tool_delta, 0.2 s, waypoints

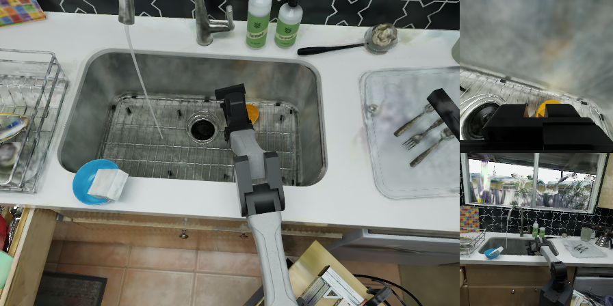R 30 933 560, -2 58 81, 97 -18 15, 4. Camera 996, 0 91 41, 100 0 0

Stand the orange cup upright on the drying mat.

R574516454500501501496
